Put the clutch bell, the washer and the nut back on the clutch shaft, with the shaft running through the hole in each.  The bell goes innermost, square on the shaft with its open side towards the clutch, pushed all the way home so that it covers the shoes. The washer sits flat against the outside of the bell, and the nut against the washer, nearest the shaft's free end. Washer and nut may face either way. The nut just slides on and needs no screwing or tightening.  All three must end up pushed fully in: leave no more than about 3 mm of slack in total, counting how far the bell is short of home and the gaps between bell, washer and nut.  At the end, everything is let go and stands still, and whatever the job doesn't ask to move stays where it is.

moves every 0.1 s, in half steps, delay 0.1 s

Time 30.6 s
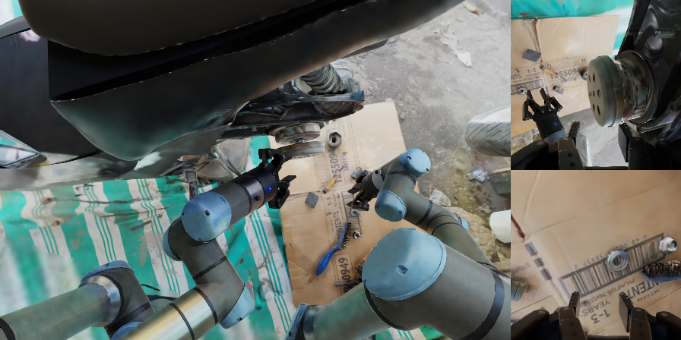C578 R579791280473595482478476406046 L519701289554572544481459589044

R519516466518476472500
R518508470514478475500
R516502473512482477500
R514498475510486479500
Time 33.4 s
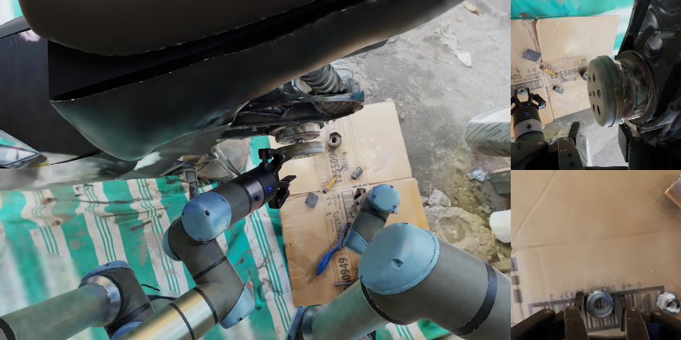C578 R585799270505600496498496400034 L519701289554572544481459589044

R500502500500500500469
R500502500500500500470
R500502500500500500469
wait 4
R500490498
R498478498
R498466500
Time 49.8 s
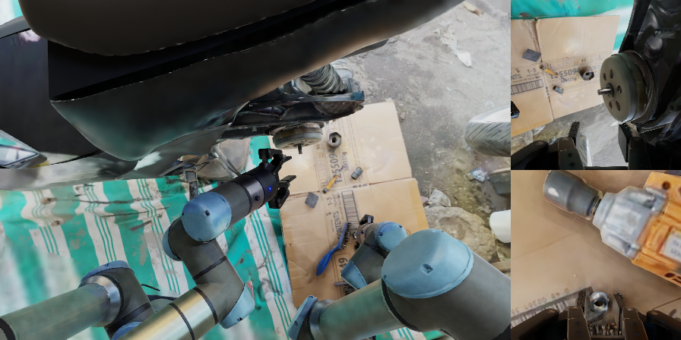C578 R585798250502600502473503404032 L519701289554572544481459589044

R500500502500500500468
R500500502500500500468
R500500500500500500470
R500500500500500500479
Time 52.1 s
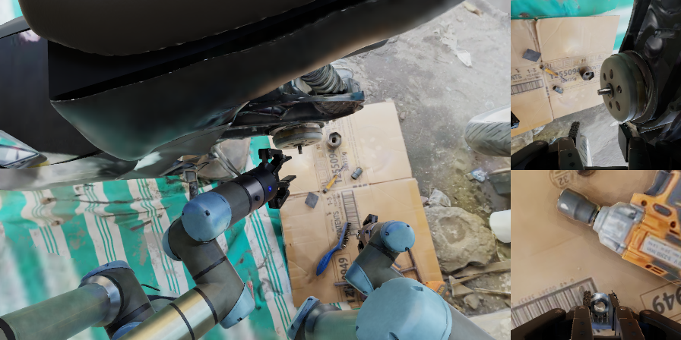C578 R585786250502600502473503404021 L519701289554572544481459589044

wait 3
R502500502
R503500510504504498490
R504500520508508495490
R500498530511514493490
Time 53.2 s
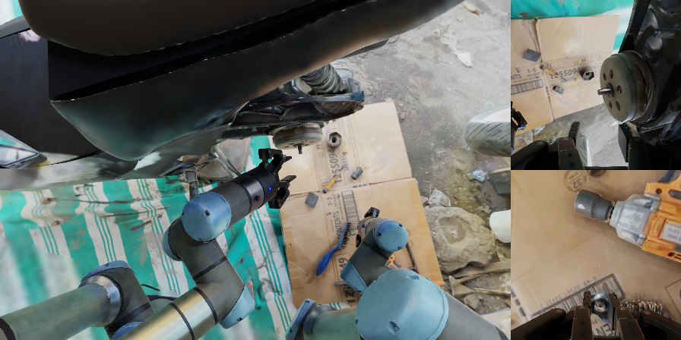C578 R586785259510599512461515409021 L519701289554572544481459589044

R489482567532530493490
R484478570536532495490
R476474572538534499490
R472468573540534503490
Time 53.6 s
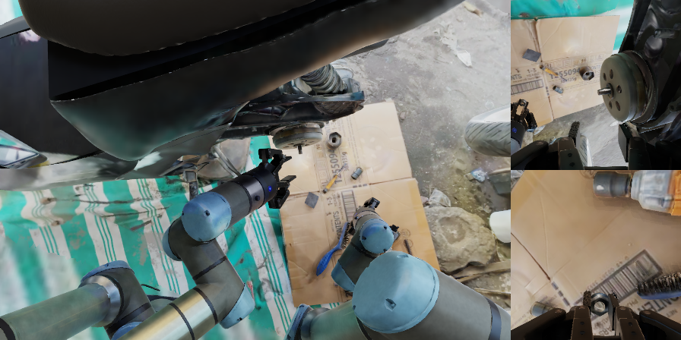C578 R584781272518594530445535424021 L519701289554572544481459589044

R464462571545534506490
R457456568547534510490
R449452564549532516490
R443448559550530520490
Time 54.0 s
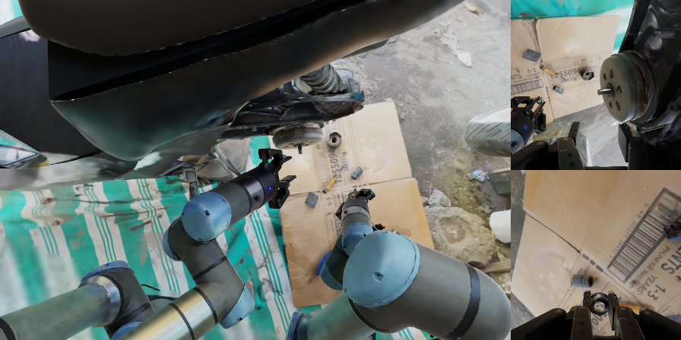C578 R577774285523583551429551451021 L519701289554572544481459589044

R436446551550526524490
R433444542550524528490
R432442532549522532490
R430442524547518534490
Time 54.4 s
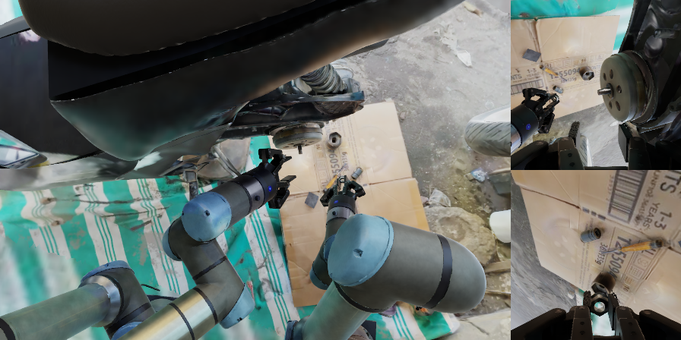C578 R565763294522566572415549481021 L519701289554572544481459589044

R429442516545514534490
R430446508543512537490
R434448501539508537490
R439452495535506537490
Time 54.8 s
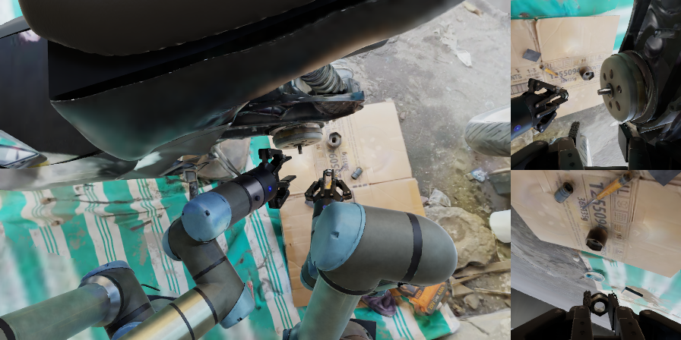C578 R552752297517547587405531502021 L519701289554572544481459589044

R445456490531504534490
R451462488527502532490
R459468487522500526490
R467474489518500523490
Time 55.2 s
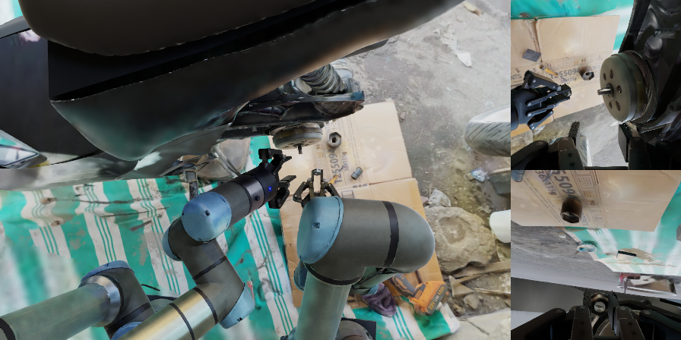C578 R543744296510531594401508508021 L519701289554572544481459589044

R475482490513500515490
R486490495507500509490
R494498497
hold
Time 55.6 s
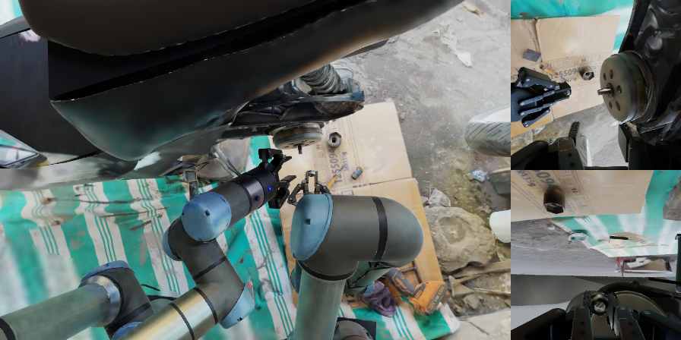C578 R538741294508525597400499508021 L519701289554572544481459589044

hold
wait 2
R495490508506496501490
R480466526520486502490
R465438543536476503490
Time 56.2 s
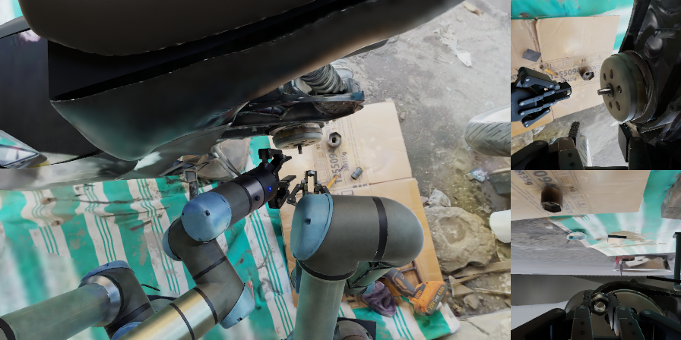C578 R537739295506522597400498506021 L519701289554572544481459589044

R457424544546470500490
R460428531546472496490
R473452514532480495490
R488480505514490497490
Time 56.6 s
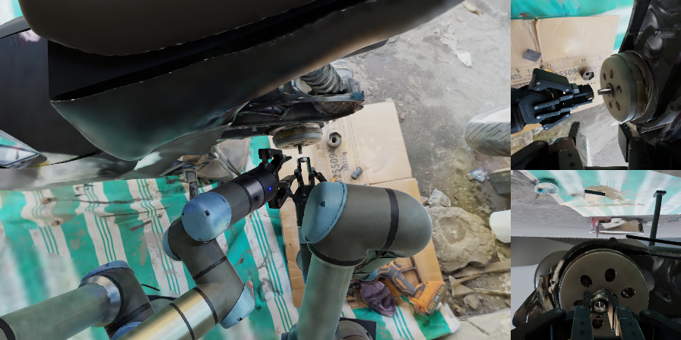C578 R530726302488496599401499488021 L519701289554572544481459589044

R498496502
hold
hold
hold
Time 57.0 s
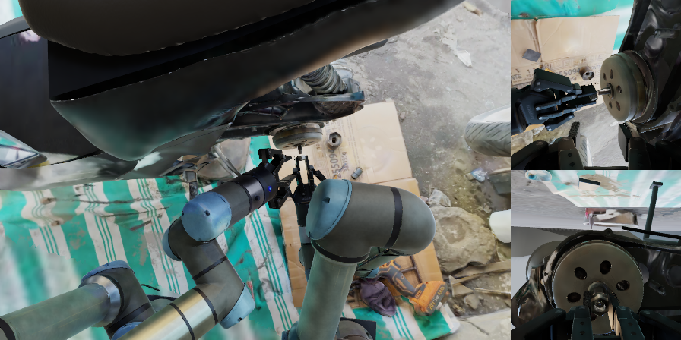C578 R529725302485493599401500485021 L519701289554572544481459589044

hold
R500500502
R499500506
R499500510
R497498512
R499498512
R497498512
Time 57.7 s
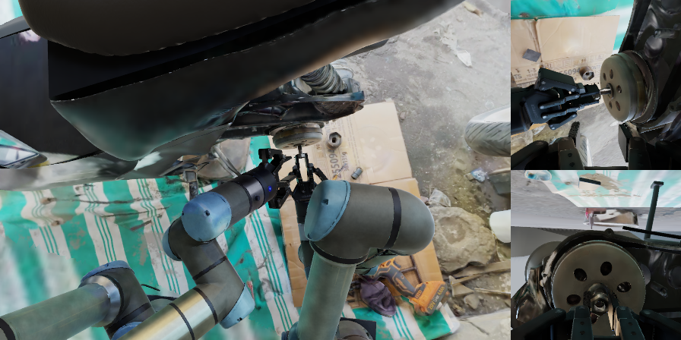C578 R529725304485493599401500485021 L519701289554572544481459589044

R499498512
R499498510
R499498510
R499500508
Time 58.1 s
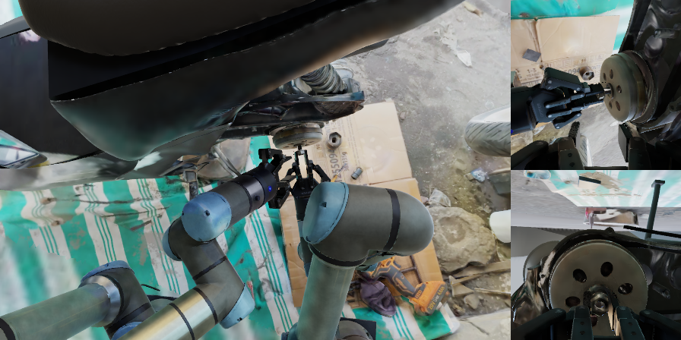C578 R529725306486493599401500485021 L519701289554572544481459589044

R499498508
R499500506
R499498506
R499500506
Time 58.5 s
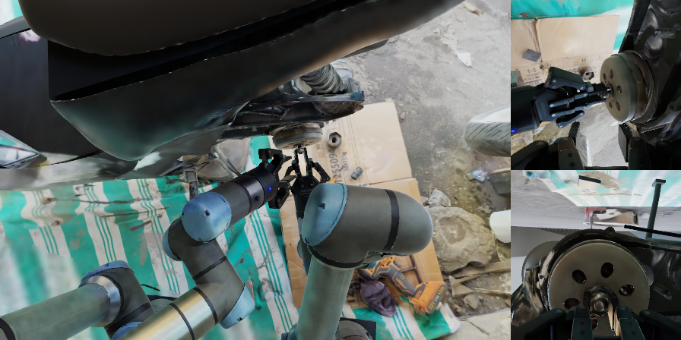C578 R528725307485493599401500485021 L519701289554572544481459589044

R500500506
R500500506
R500500504
R498498504
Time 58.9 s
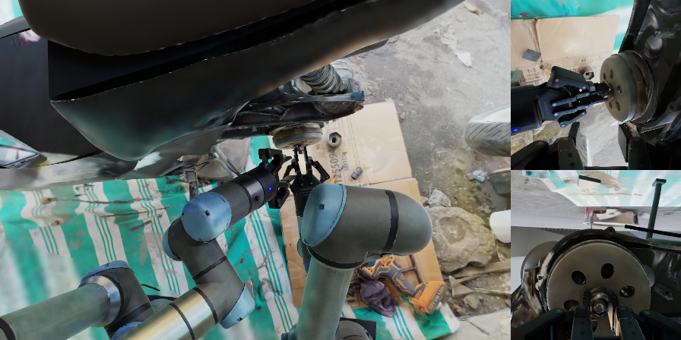C578 R528725308485493599401500485021 L519701289554572544481459589044

R498498504
R499498506
R500500506
R500500506
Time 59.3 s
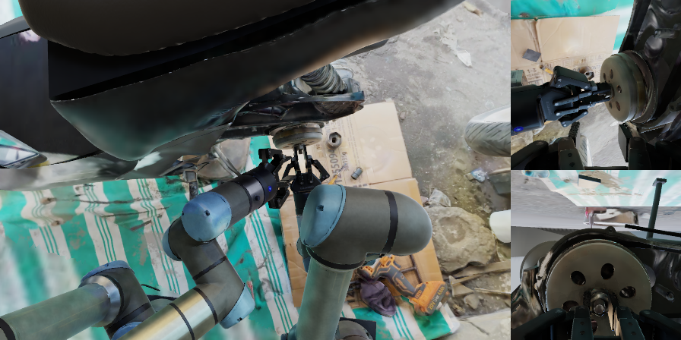C578 R528724309485492599401500485021 L519701289554572544481459589044

R500500506
R499500506
hold
hold
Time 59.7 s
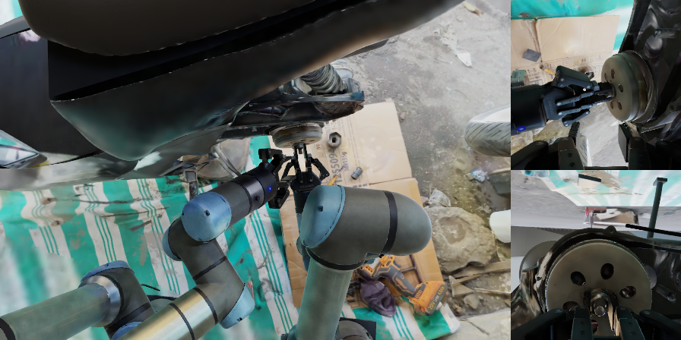C578 R528724310486492599401500486021 L519701289554572544481459589044

hold
hold
hold
R500500502500500500526
R500500502500500500526
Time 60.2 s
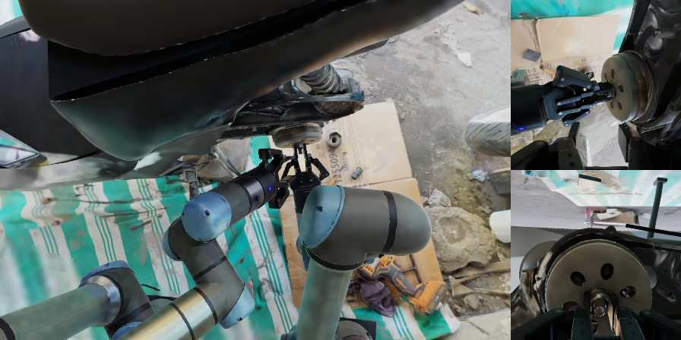C578 R528724310486493599401500486021 L519701289554572544481459589044

R500500502500500500526
R500500500500500500515
hold
hold
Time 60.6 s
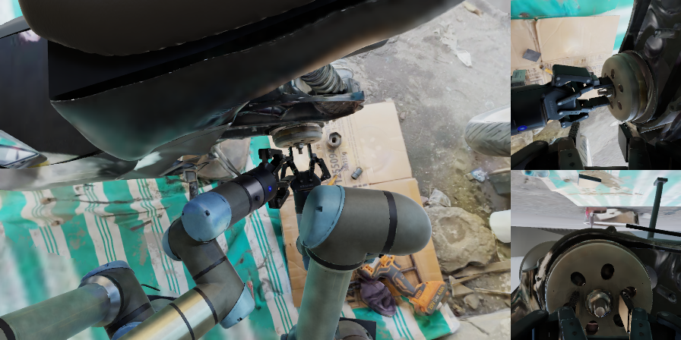C578 R528724310486493599401500486047 L519701289554572544481459589044

hold
R511520485488508503500
R540564447462524505500
R564604400440540503500
R562596395444536499500
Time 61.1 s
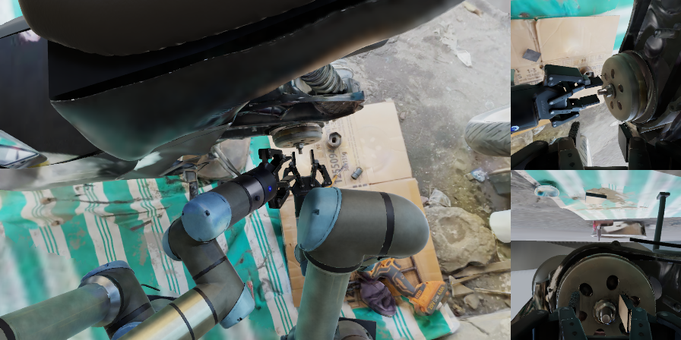C578 R532731304495507600400497495047 L519701289554572544481459589044

R533550439470520496500
R511512483492506499500
hold
hold
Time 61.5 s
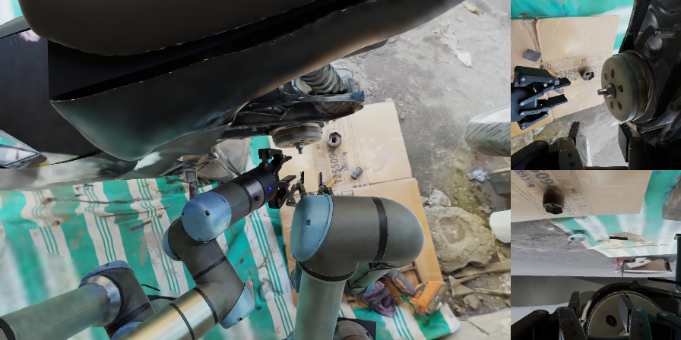C578 R538740294508525596400498508047 L519701289554572544481459589044

hold
hold
hold
hold
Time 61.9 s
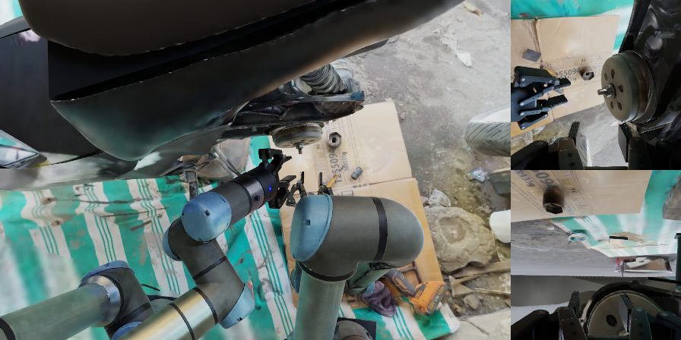C578 R538740294508525597400498508047 L519701289554572544481459589044

hold
hold
hold
hold
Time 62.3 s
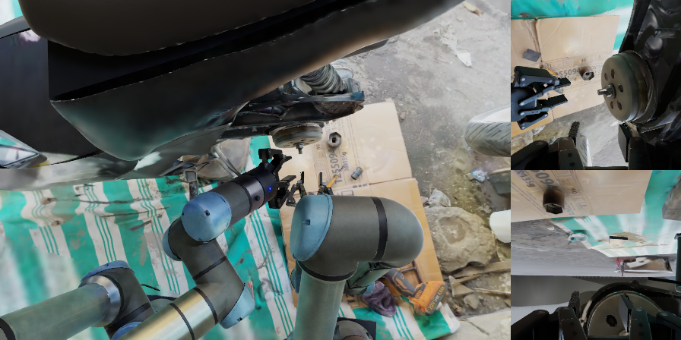C578 R538740294508525596400498508047 L519701289554572544481459589044

hold
hold
hold
hold
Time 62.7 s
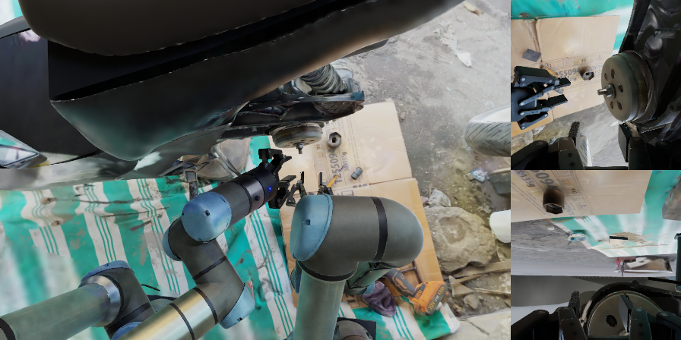C578 R538740294508525596400498508047 L519701289554572544481459589044

done
